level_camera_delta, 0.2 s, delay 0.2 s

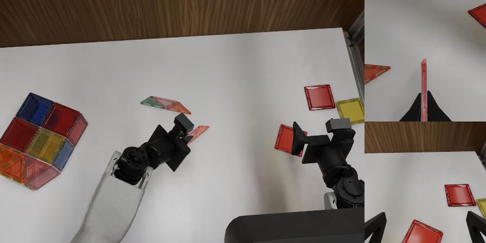R 321 852 323, -9 39 92, 100 3 9, 89. L 15 922 313, 60 62 51, 66 -2 -75, 6. Camera 1002, 0 93 36, 100 0 0

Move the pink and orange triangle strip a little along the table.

L489484482503545501494
